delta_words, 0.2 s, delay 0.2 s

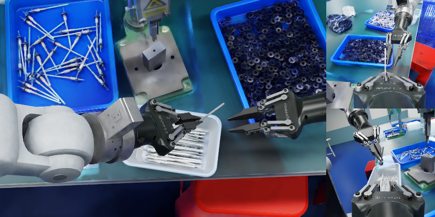R 132 880 250, -93 36 -9, -1 24 97, 22. L 63 845 246, 71 64 30, 39 0 -92, 6. Camera 1015, 0 95 30, 100 0 0

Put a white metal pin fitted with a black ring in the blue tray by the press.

R right 21 down 5 away 9 cw 6 tipright 7 close 1 L left 50 down 2 away 5 tipnear 2 cw 1 tipleft 6 close 6
